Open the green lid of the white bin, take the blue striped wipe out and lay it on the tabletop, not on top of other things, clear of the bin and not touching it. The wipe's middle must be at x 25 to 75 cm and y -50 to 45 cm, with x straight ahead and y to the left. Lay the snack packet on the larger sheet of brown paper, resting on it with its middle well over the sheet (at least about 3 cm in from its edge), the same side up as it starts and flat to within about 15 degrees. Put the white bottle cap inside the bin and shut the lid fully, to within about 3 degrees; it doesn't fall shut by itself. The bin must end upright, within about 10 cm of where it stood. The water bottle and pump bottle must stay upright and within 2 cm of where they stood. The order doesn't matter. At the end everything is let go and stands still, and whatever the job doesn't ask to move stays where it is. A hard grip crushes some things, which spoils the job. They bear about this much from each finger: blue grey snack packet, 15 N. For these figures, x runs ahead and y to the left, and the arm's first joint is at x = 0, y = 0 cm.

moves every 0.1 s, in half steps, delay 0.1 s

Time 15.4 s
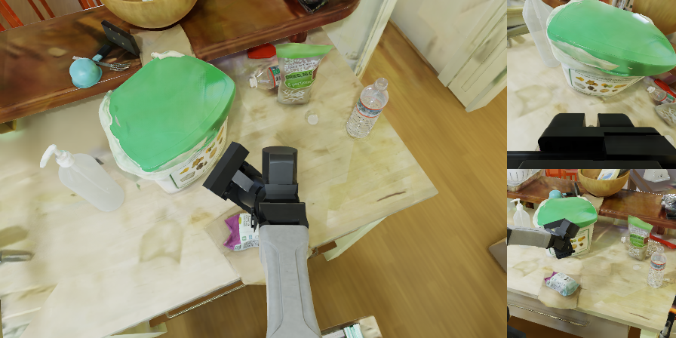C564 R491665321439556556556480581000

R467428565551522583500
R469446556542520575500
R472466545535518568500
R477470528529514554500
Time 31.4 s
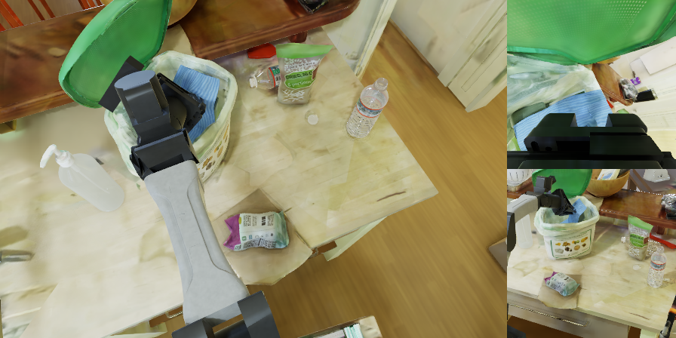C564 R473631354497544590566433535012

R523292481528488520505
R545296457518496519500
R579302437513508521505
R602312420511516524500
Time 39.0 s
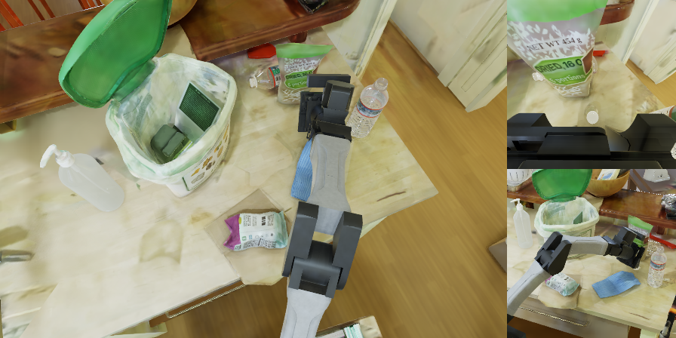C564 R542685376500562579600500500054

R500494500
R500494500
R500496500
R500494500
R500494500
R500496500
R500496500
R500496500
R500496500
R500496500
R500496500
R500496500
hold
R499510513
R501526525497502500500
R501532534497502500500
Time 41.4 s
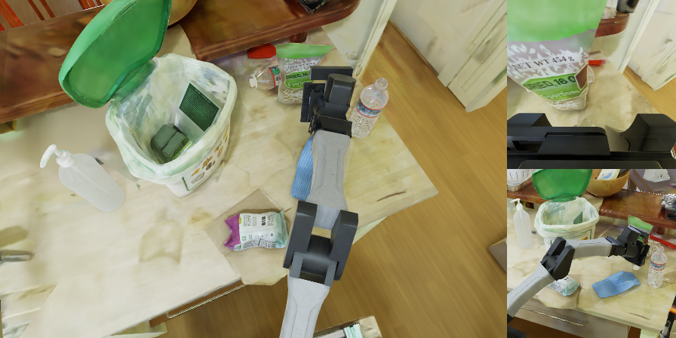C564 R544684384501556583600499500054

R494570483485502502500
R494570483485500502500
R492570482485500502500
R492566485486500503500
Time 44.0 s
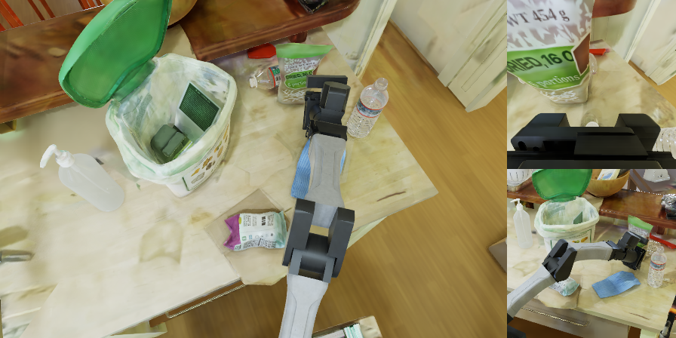C564 R542692383500560580600500500025

R485358478504492498490
R460336449507484498490
R438316431514478497490
R414316411515472498490
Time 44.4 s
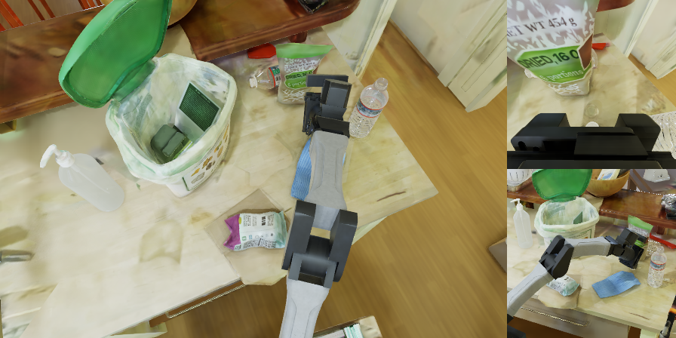C564 R540687375499567574600501500025

R398320416521468498490
R391330417523466499490
R391340415521466501490
R397342414520466502490
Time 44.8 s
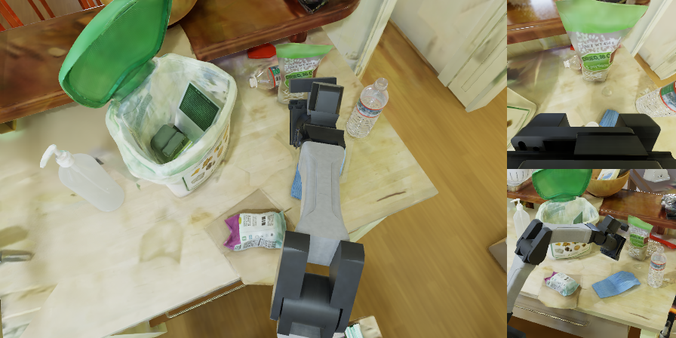C564 R527670356493569572600500510025

R401342410517466502490
R401342404516466504490
R400348396513466504490
R400356390510466504490
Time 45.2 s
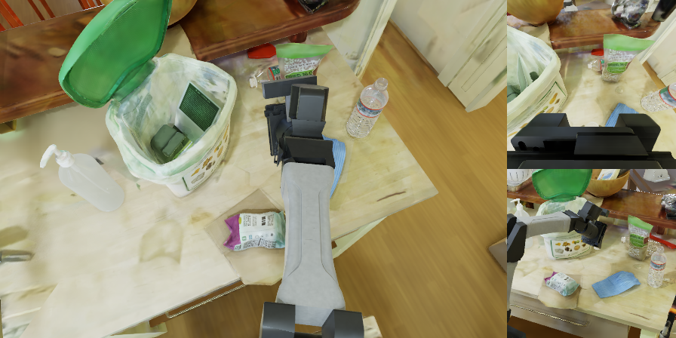C564 R514652341484568572598500522025

R400364385507466504490
R401370383506468505490
R401372380503468506490
R400368390503470506490
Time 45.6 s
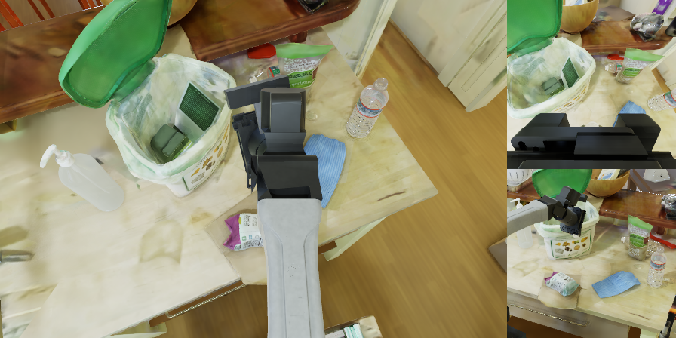C564 R500636324475569568594500534025

R399358400506470505490
R389350437510472507490
R384352469513476507490
R385382535516484509490
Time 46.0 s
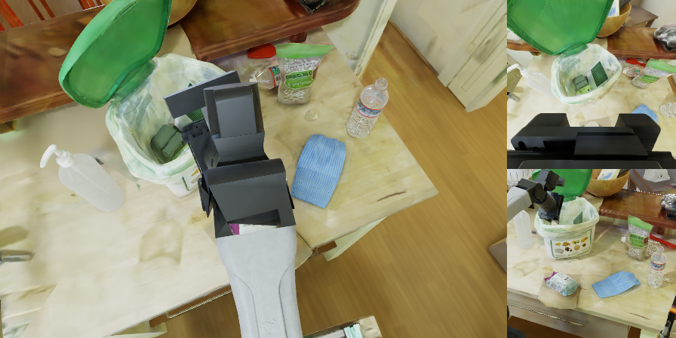C564 R483619311464569563587500549025

R390434589513492509490
R412504615507500507490
R428540618506502505490
R447556598507502507490
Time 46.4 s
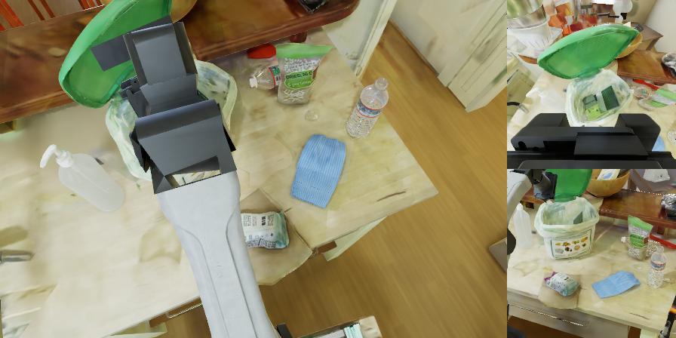C564 R467613324460567563584499554025

R454542596520500513490
R462538579526500519490
R466548569526500519490
R464536562528500520490
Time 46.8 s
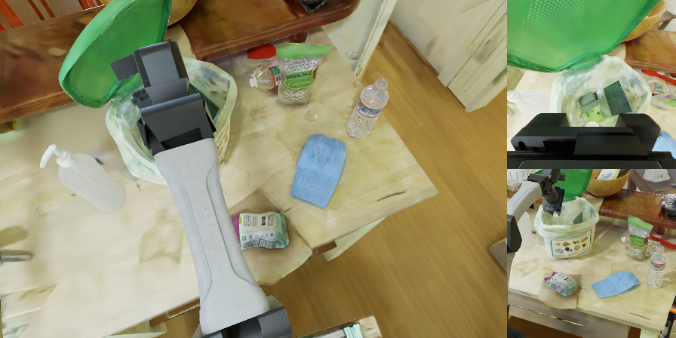C564 R463636334464574557585501553025

R458504568533498523490
R450502568527498517490
R444522563516498512490
R435516576513498507490
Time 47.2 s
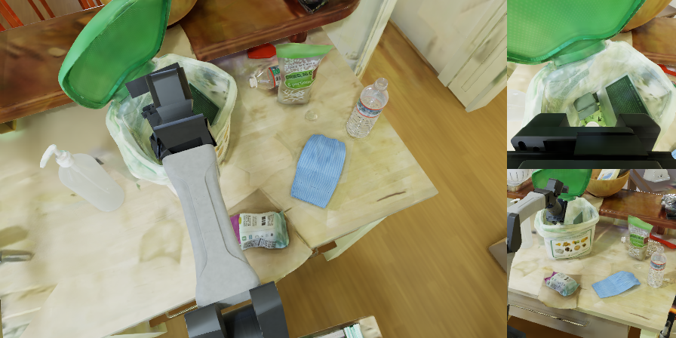C564 R460649339463572559585501552025

R428504586511496505490
R447512568510498504490
R469506536509498505490
R485498513507498507490
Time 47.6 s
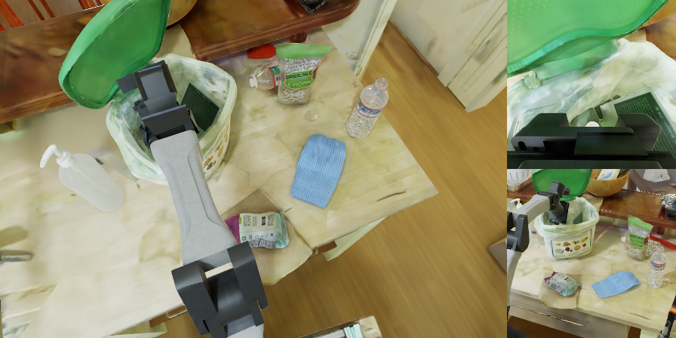C564 R453658349464573558585500553025

R486502512509498508490
R484492515512498508490
R485488513510498510490
R486486509507498507516
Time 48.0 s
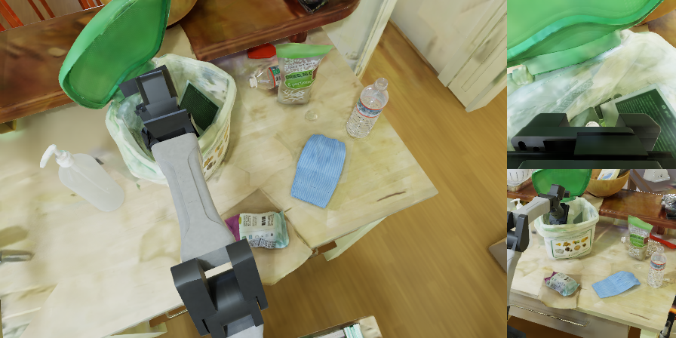C564 R452661349464572559585499553025

R488486507507498507516
R486486506504498507513
R479486502505494510500
R477486501503494508500
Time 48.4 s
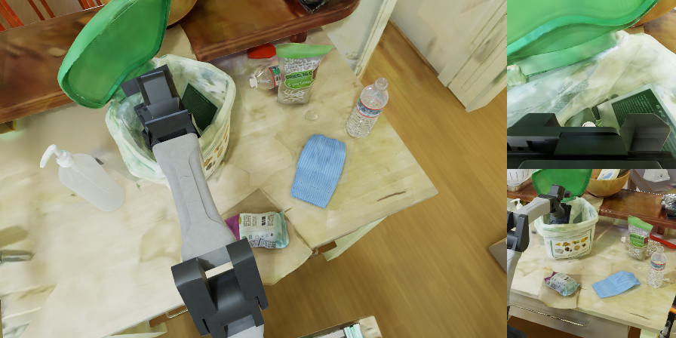C564 R453661350466572560586498552041

R480486501503494508500
R480486501503496508500
R480486501503496508500
R482486502503496508500
R483486501504496507500
R487488502503496506500
R492488503
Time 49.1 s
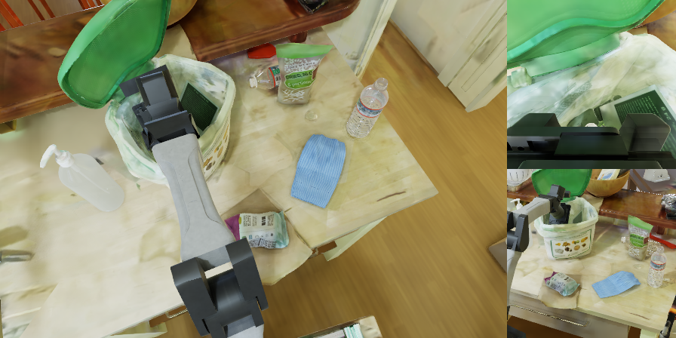C564 R452661350463571560585500553040

R494488503
R499488504
R507488507
R510488510
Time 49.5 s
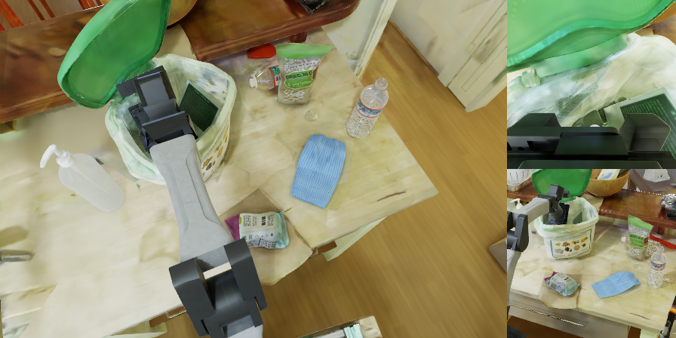C564 R450661349461571559584501555040

R509488508
R509490508
R509490508
R507490507
R506490505
R503490506
R503490506
R502490504
R502490504
R502492504
R502492504
R501496501
hold
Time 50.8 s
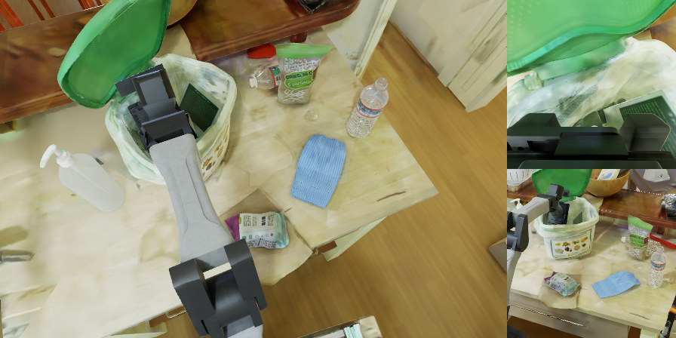C564 R450660350461570560584501554040

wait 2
R503472497503502500500
R504442496
R516410482507506504500
R527394465509510505500
R537418436502512504500
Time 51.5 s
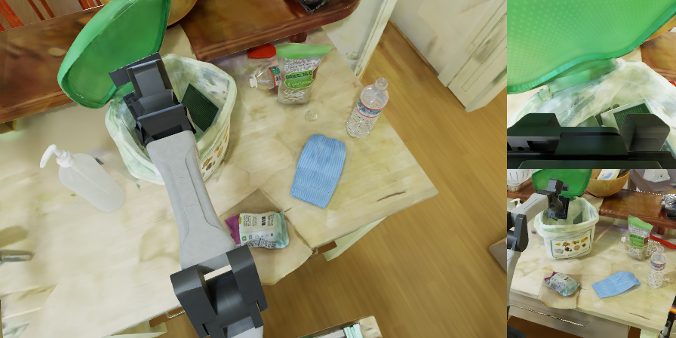C564 R450650351460565565585499553040

R541444421494514503500
R537466422490514502500
R532476431487514499500
R525470438487514499500
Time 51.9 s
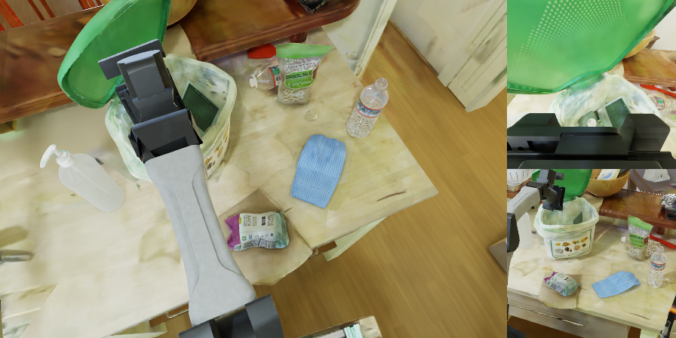C564 R455632343461558571587498549040

R523462440489514498500
R525432433494518500492
R523398426504520504492
R506360426522524509488
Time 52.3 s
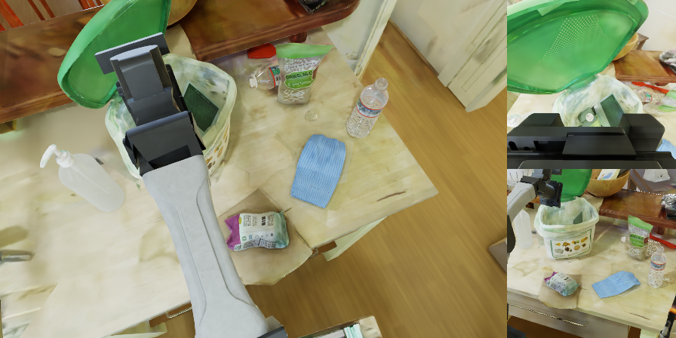C564 R459623337467557575591498541032

R492340430534526513493
R460344443546526515485
R435360458553528517495
R413378479557528518488
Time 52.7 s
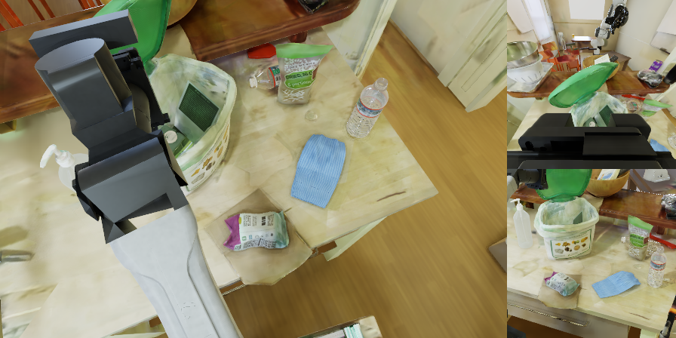C564 R455596326471537588595497532011

R401384492561528519500
R401402503560528521492
R401418515559528516500
R410470544544524508500
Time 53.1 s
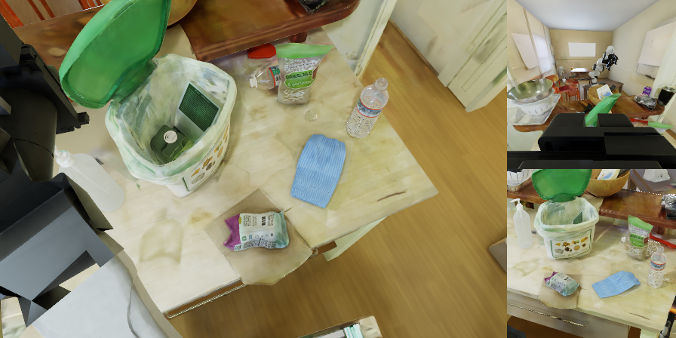C564 R438573320476502597597501524000

R412518568530520500500
R427554602515514495500
R440564617511510494500
R457560613507506496500
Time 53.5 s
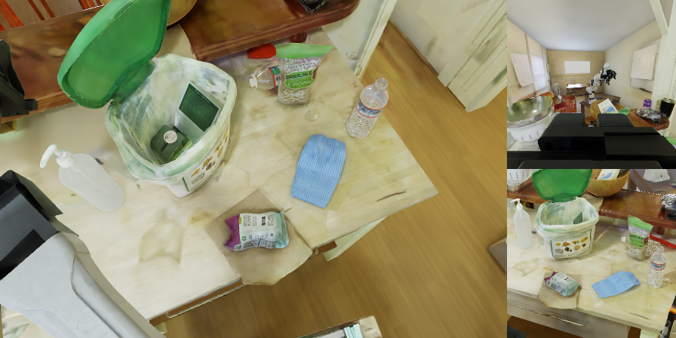C564 R424573329484485598599501517000

R472560606504504496500
R478550588504500498500
R476542576506496500500
R486550556503494497500
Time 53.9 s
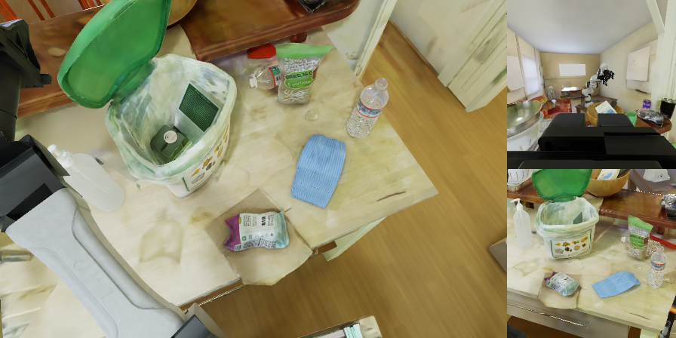C564 R423577343490481598599503511000

R499564542498494493500
R508568527493494490500
R516560512490494490500
R529528486491492497500
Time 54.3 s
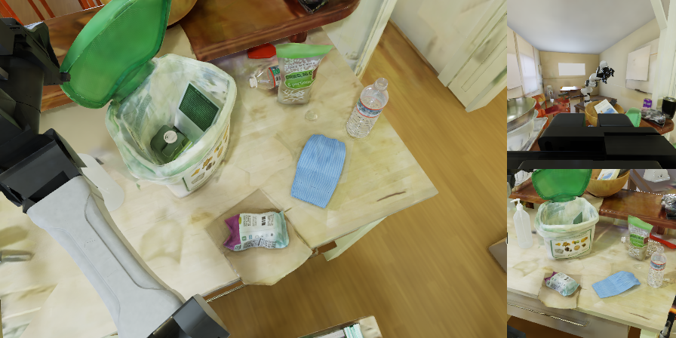C564 R424586349490483598599501511000

R541510470492492500500
R558524461486492500500
R567540458480492501500
R572572458474492498500
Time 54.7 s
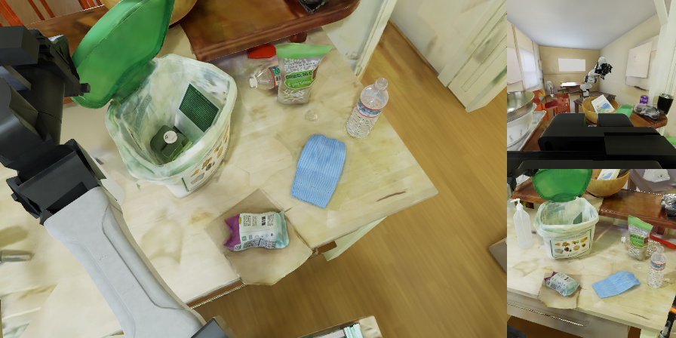C564 R432587344489487599599500511000

R574594459469492495500
R569624461462494491500
R562642463457492490500
R553658464454492490500
